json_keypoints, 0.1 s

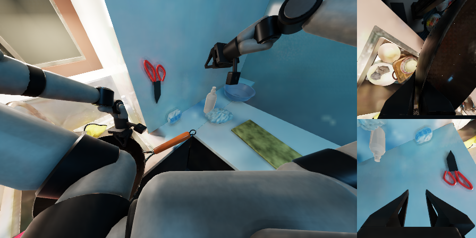R 539 -80 425, 61 42 -67, -43 89 17, 39. L 335 314 143, -47 3 -88, -87 17 47, 7. Base. Camera 63 61 591, 70 -1 -72, -1 -100 0
{"right": {"points": [465.4, -130.8, 505.7, 551.4, -106.2, 420.4, 525.8, -53.6, 430.4]}, "left": {"points": [391.6, 310.7, 248.4, 323.7, 316.7, 148.8, 346.7, 312.2, 136.3]}, "base": [0.0, 0.0, 0.000]}

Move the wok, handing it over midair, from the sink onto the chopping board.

{"right": {"points": [455.9, -128.8, 495.4, 534.2, -101.9, 403.6, 506.6, -50.0, 414.8]}, "left": {"points": [396.5, 306.1, 254.3, 331.6, 305.6, 152.9, 349.2, 304.0, 143.6]}}
